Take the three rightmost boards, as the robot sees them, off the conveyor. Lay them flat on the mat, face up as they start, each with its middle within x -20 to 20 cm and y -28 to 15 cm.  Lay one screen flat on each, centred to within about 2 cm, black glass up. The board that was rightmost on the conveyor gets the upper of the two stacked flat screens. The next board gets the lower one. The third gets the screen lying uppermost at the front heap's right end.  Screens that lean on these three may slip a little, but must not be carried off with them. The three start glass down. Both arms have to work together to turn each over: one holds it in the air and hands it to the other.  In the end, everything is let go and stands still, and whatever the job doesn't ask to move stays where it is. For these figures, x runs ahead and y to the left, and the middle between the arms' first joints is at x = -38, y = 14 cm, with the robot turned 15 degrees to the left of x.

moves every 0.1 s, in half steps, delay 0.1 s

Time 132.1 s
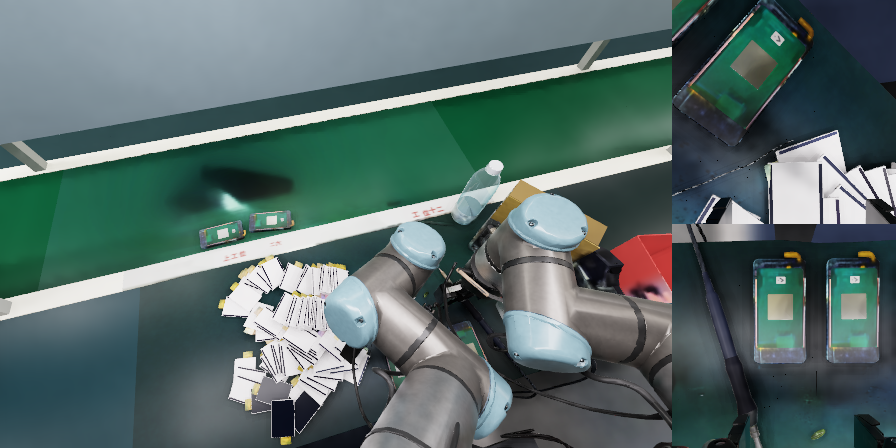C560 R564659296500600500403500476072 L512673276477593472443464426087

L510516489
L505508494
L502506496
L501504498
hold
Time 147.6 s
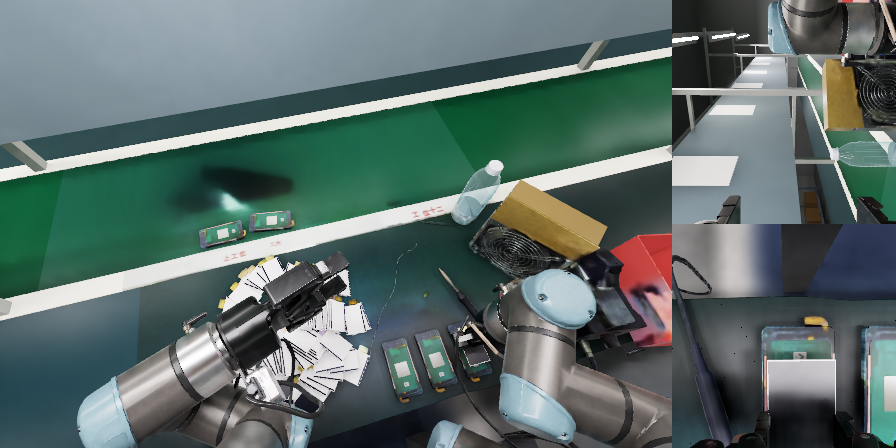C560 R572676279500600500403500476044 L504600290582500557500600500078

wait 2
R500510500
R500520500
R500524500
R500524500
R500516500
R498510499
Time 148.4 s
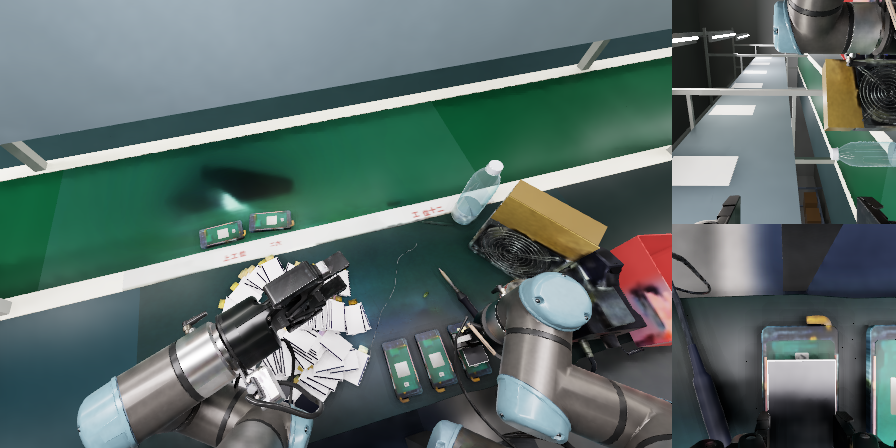C560 R572679279500600501403501476044 L504600290582500557500600500078

R498506499
hold
R498502499497500501516
R498500499497500501516
R500496500497500501516
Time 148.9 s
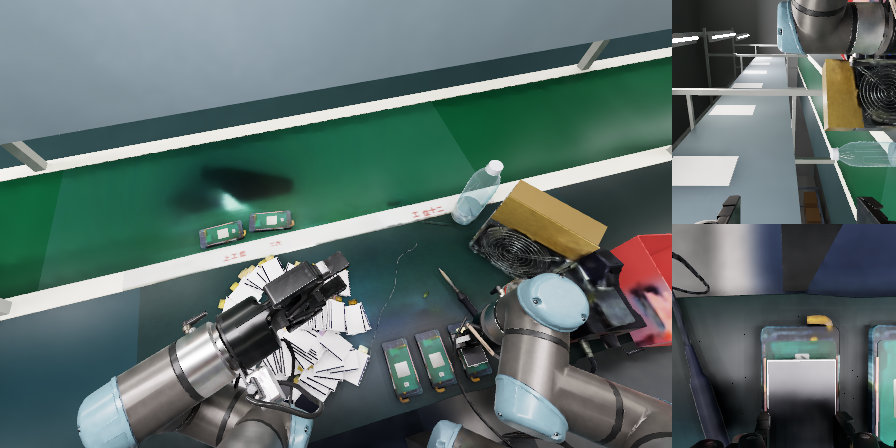C560 R572680279500600500403500476044 L504600290582500557500600500078

R500492500500500500516
R484472505500500500507
R468452511
R445428517
R427408521
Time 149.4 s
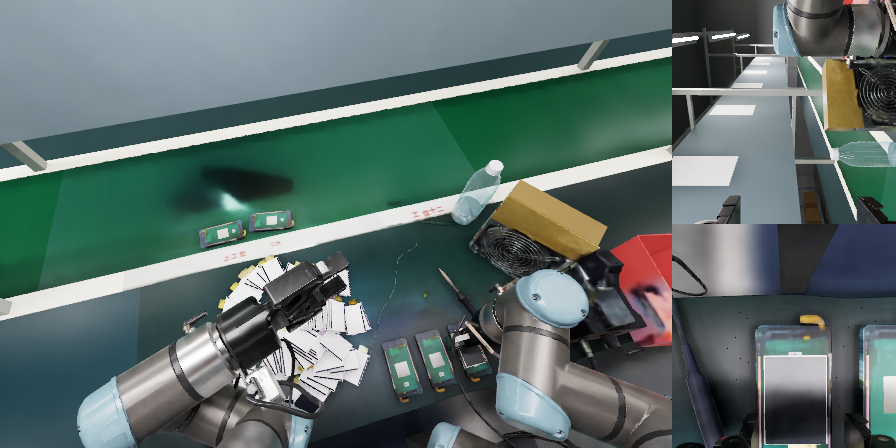C560 R570677279500600500403500476060 L504600290582500557500600500078

R419404524
R416404525
R424414522
R432426520
R451448513
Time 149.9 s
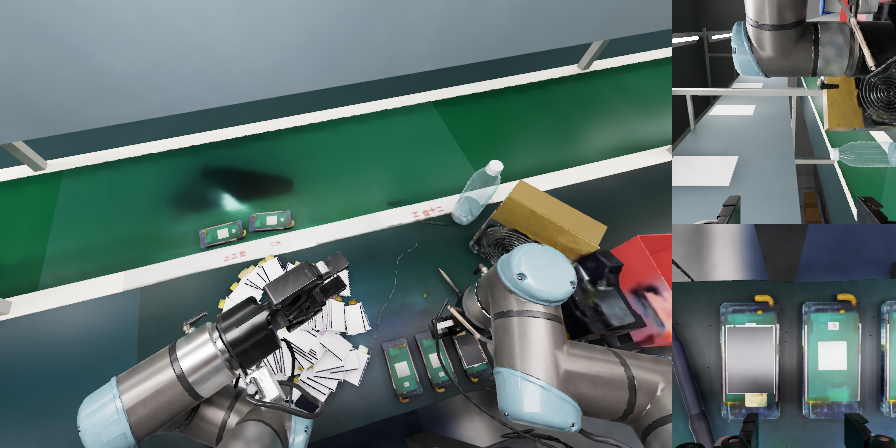C560 R559664283500600499403500476060 L504600290582500557500600500078

R469466509
R482480504
R492490503
R497494501
R499496502
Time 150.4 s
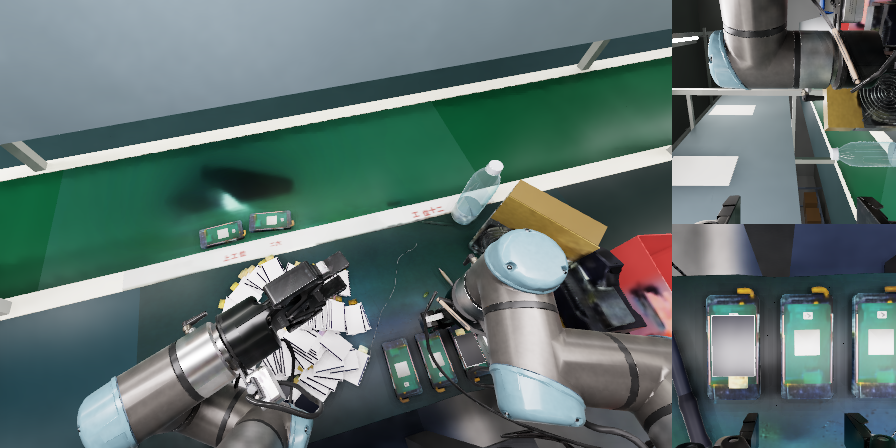C560 R554659284500600500403500476060 L504600290582500557500600500078

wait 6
L502502501
L504508509500498504500
L509516518502498510500
L515528532503498517500
L522542545504498524500
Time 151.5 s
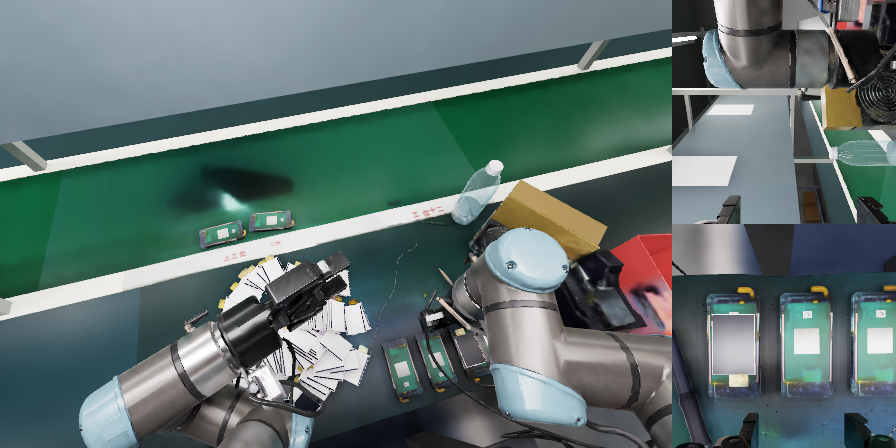C560 R554659284500600500403500476060 L505600291582501557498600500078

L530554555504498533500
L536570563505500543500
L541586570506502550500
L546600572506504559500
L549612572507508566500
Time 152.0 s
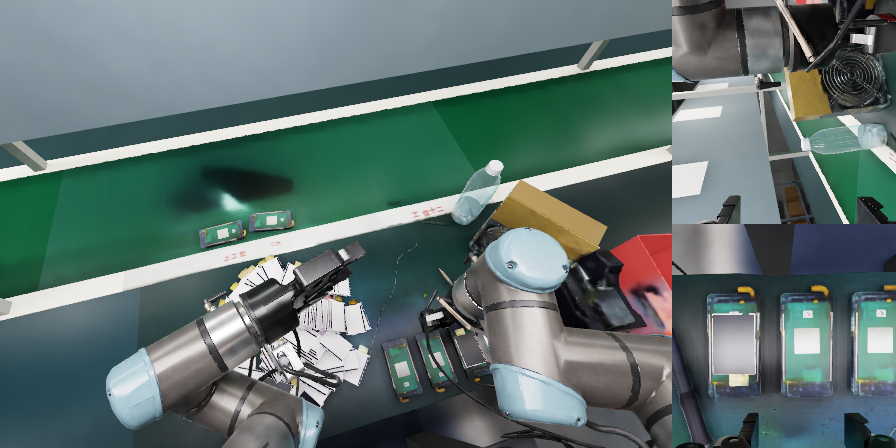C560 R554659284500600500403500476060 L509609299580515558480598502078

L554626567509514572500
L555636561510520579500
L553646551510526583500
L549652540510534588500
L545656527510542592500
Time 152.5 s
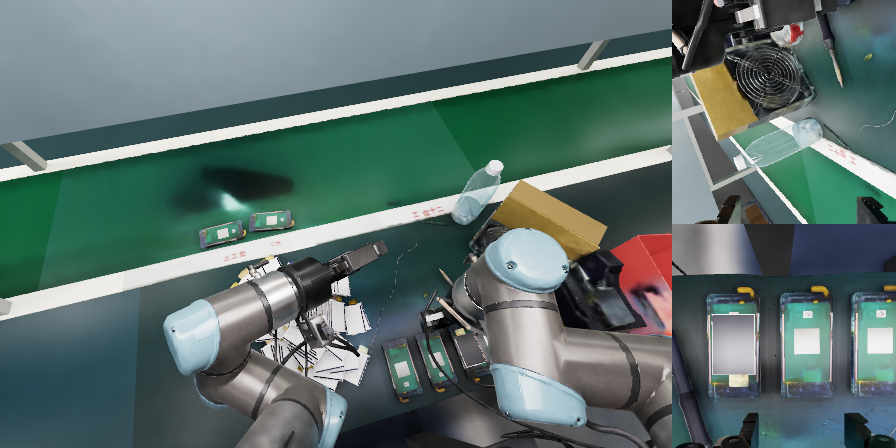C560 R554659284500600500403500476060 L517627309574541554446584510078

L540658513509550594500
L532656498509558594500
L525652486507564593500
L516644472504570591500
L507634463502576590500
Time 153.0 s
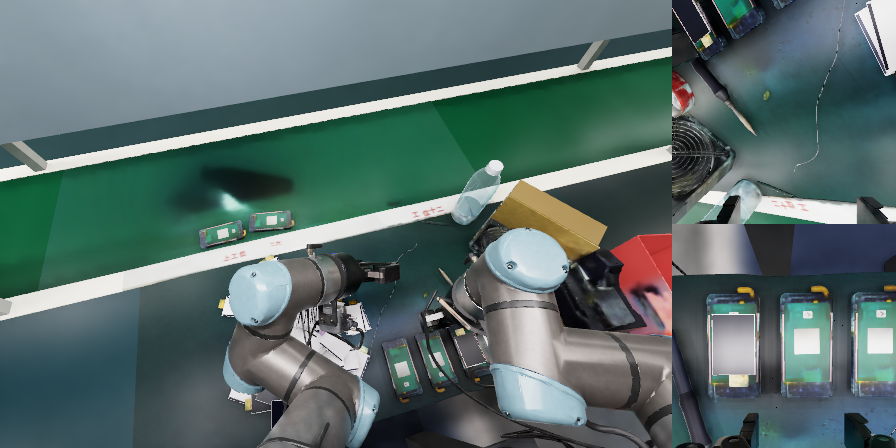C560 R554659284500600500403500476060 L523650311558571539419549531078

L498624454497580586500
L490610448495584580500
L481598444494584575500
L476582441490584569500
L473570442488580563500
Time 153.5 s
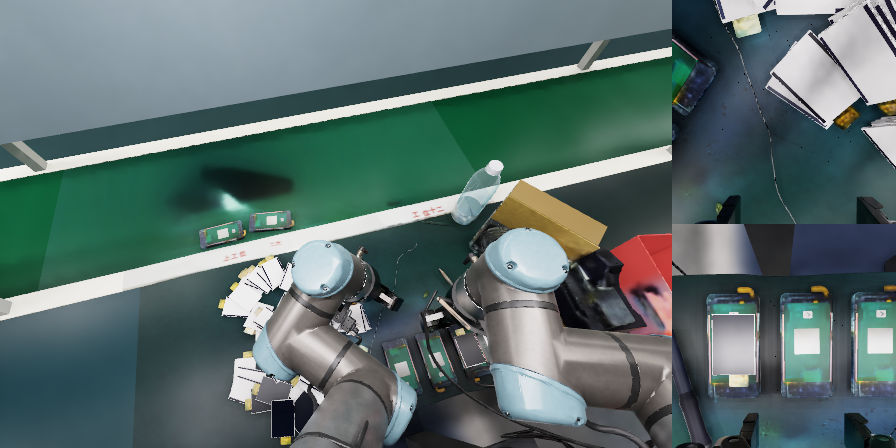C560 R554659284500600500403500476060 L523669304533592520425514564078

L470556445487576556500
L470544449487570549500
L471534454487562543500
L475526461487554536500
L479518470488542528500
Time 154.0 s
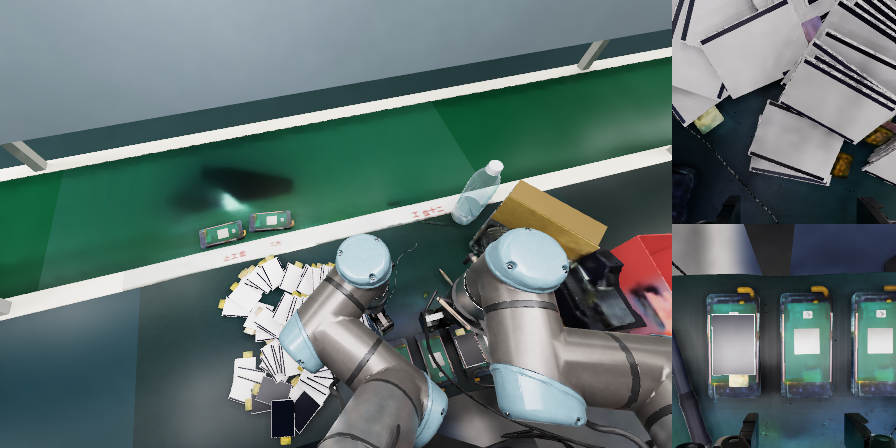C560 R554659284500600500403500476060 L519677296510599505452500588078

L484512479492530521500
L489508486496520513500
L495504493496512507500
L497504496498506504500
hold
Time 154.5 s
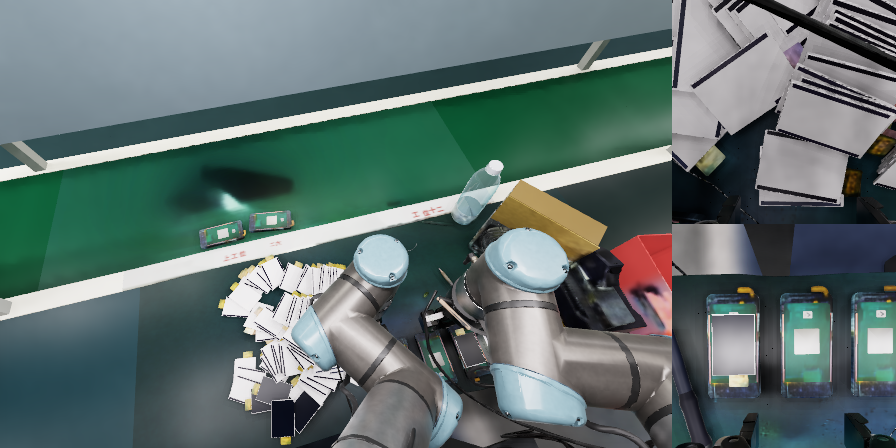C560 R554659284500600500403500476060 L516679293501600500466500594078

hold
hold
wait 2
L500502500500506500493
L500506500500512500493
L500508500500516500493
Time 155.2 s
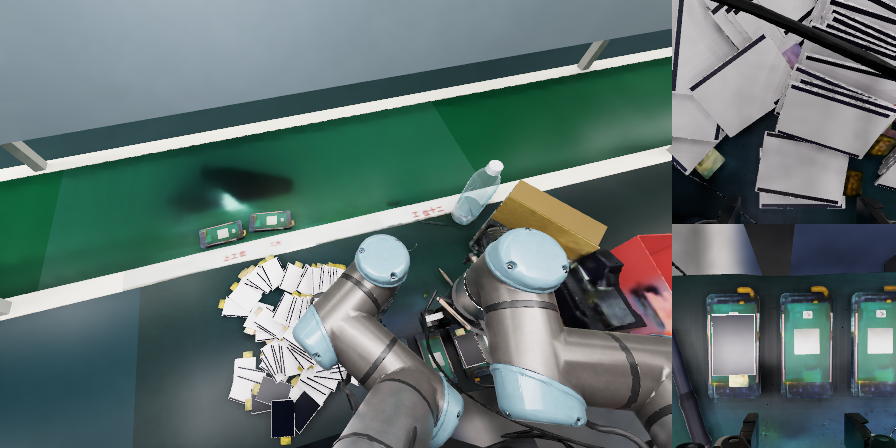C560 R554659284500600500403500476060 L516679293500600500467500595078

L500508500500516500490
L500510500500518500500
L500510500500516500500
L500510500500516500500
L500510500500516500500
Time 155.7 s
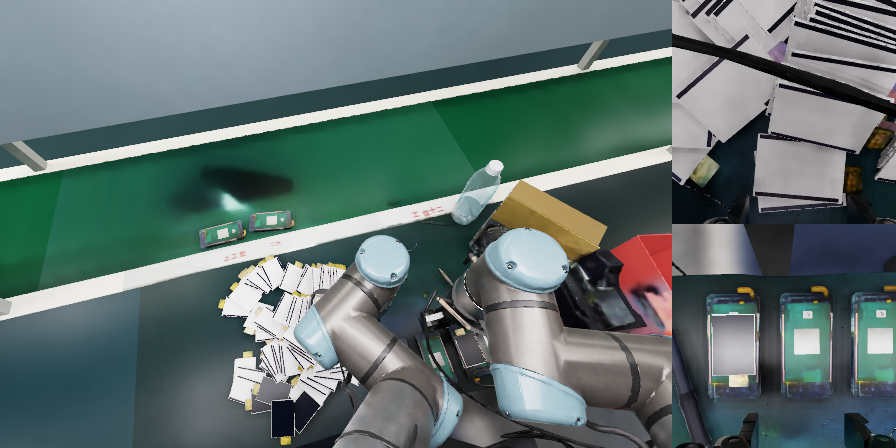C560 R554659284500600500403500476060 L516680293500600500475500597068

L500510500500516500500
L500508500500512500500
L498508499500508500500
L498508499
L498508499
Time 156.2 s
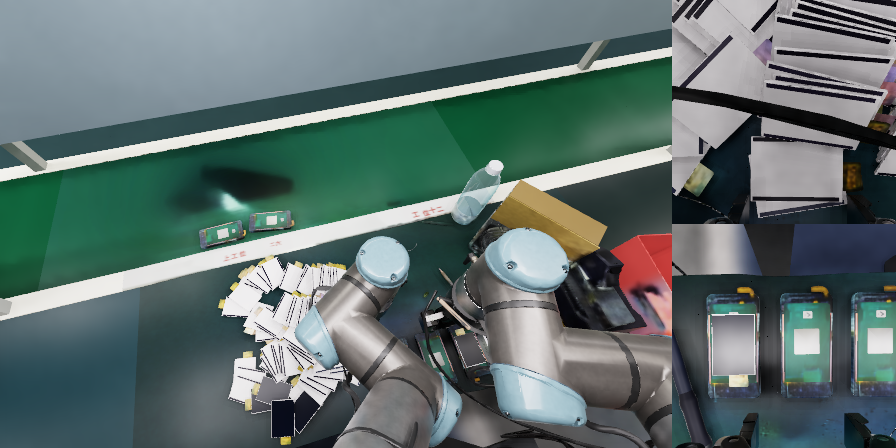C560 R554659284500600500403500476060 L517681293500600500483500599068

L498508499
L498508499
L498508499
L498508499
L498506499
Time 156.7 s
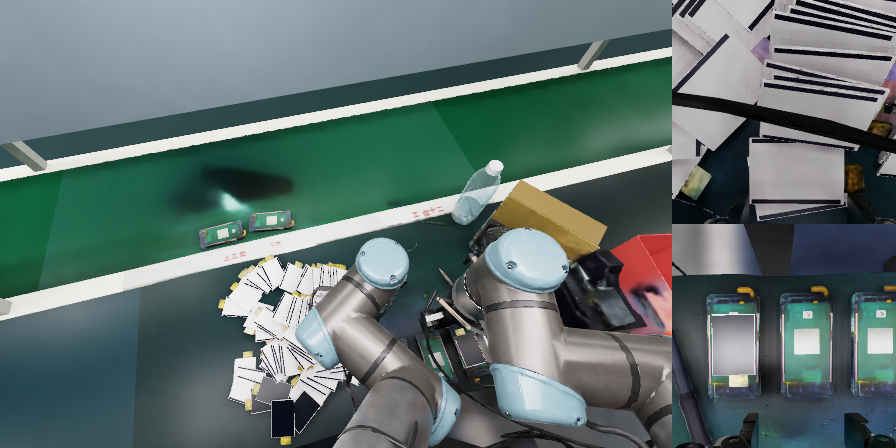C560 R554659284500600500403500476060 L516683293500600500484500599068

L498506499
L498504499
hold
hold
hold
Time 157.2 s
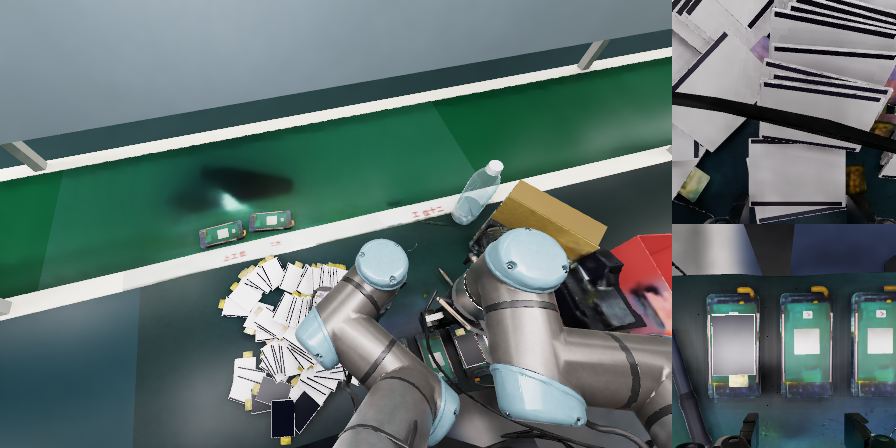C560 R554659284500600500403500476060 L516683293500600500484500599068

hold
L500500500500500500484
L502498501500500500484
L503498499500500500484
hold
L501500498500500500489
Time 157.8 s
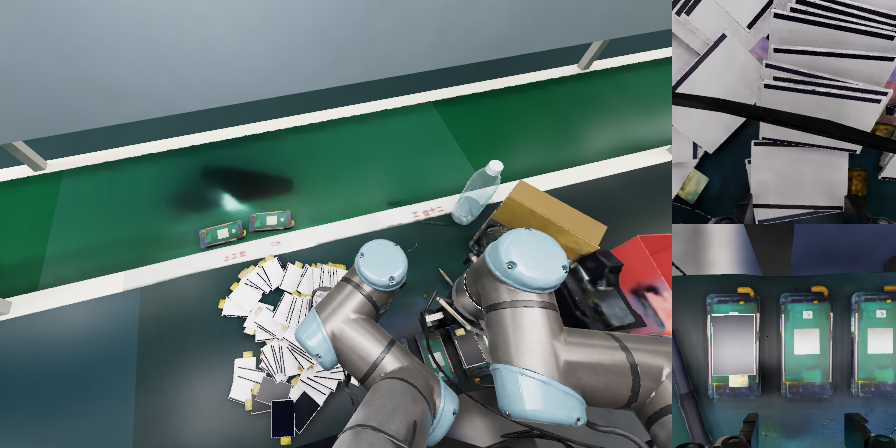C560 R554659284500600500403500476060 L516683293500600500484500599063

L501500498500500500489
R496498500499498502500 L501494498503500490489
R493494501497498505500 L503488499503500481490
R490490502496498507500 L503482499506500465490
R487486503495498511500 L501476498508500453490
R487484504494498513500 L500472500510500445490
R485484504494498513500 L498468499511500438490
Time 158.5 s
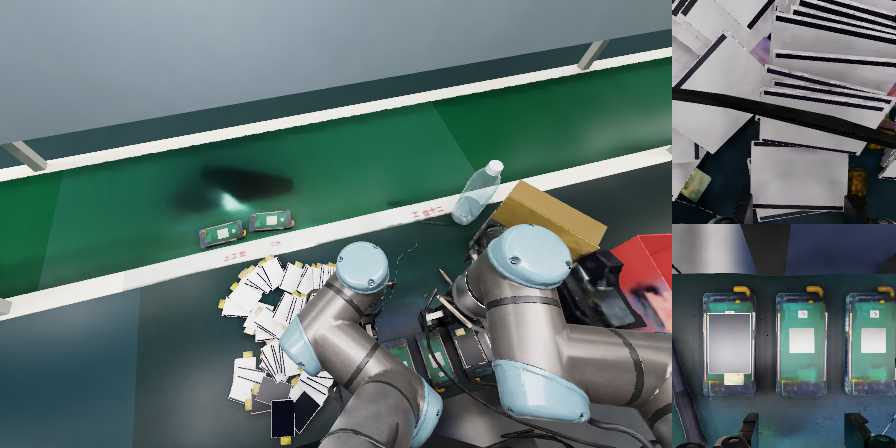C560 R553658284498600499403498476060 L516682293509600501483500599063

R485484504495498515500 L496468498512502437490
R485484504495498515500 L496466500511502434490
R485484504495498515500 L494466499511502434490
R484482505493496514500 L490468497511500434490
R484482505493496514500 L488470496511500434490
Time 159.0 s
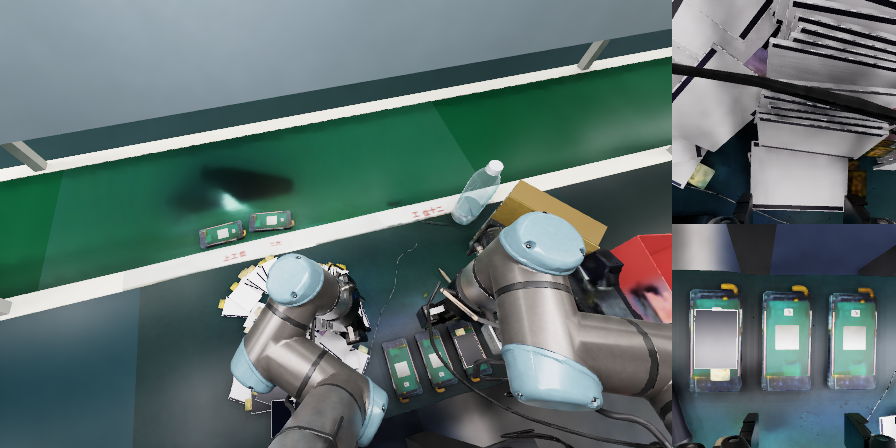C560 R551655285490599496404489474060 L516678293544590507484500599063

R484482505493496514500 L486472497513500435490
R474472507489496521500 L504458500510500449490
R463460511487494531500 L523446503508500466490
R455450513482492540500 L525428504506498474490
R450442515479492546500 L520414505506494479490
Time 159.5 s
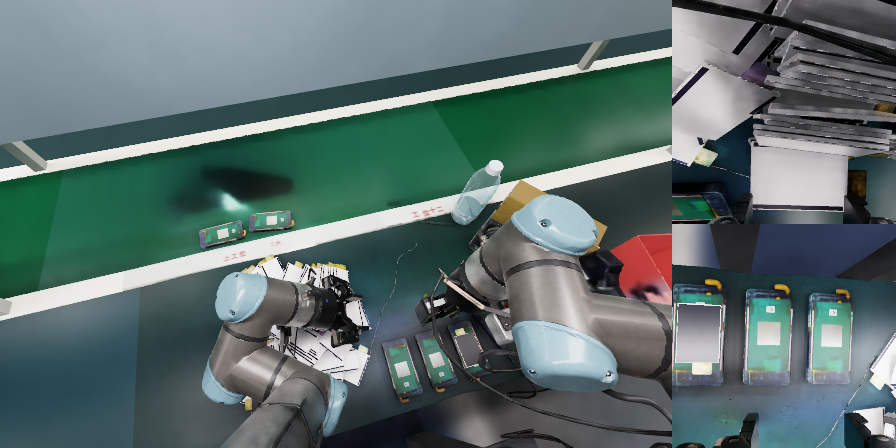C560 R547652286480598490406479473060 L516673293567573511483500599063

R443436516477490551500 L510396507510490476490
R439430519475490555500 L503386508513486470490
R436426520474490556500 L496378507514482467490
R434424521473490558500 L492374507515480465490
R433422522475490559500 L487370507514480462490
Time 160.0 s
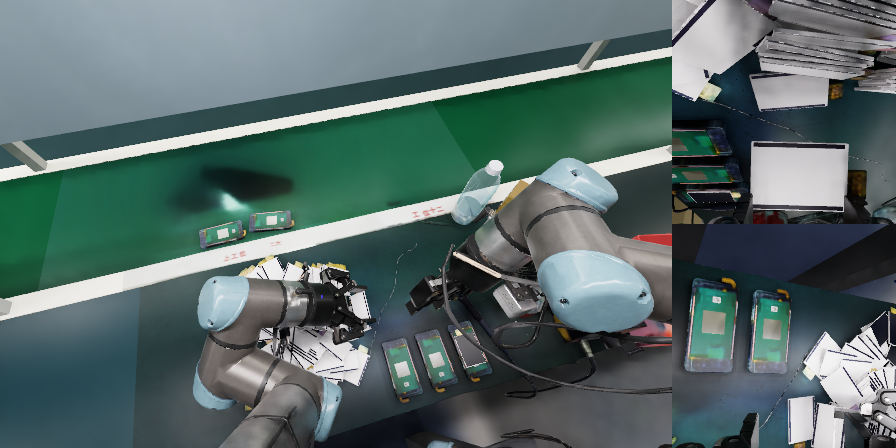C560 R539642288457587477417452472060 L517658294576563519478498597063

R433420522474490561500 L486370506514478462490
R433420522474490561500 L484370505514478462490
R433420522472488560500 L482370504514478462490
R433420522472488560500 L479370503517480462490
R433420522472488560500 L476370504517480462490
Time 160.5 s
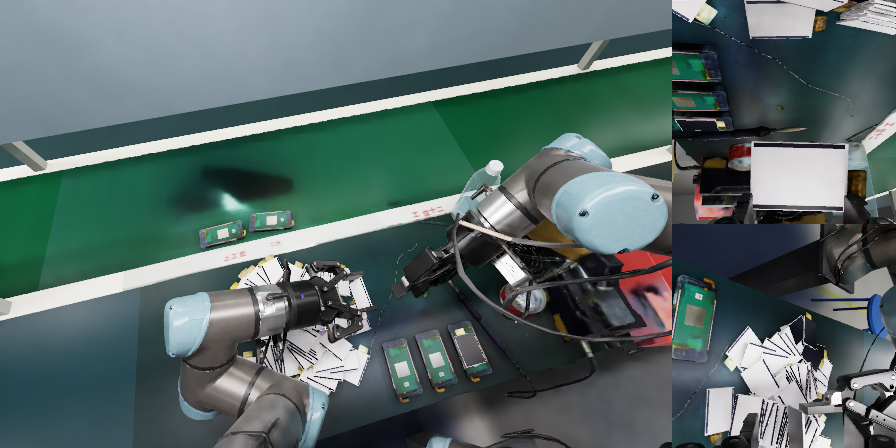C560 R528630291435566463438425477060 L515639295583546532466496594063

R433418522471488562500 L474370503517480462490
R432418524471490562500 L472370502517480462490
R432418524471490562500 L470368503514478462490
R432418524471490562500 L470368503514478462490
R436422524473490558500 L468374502514478462490
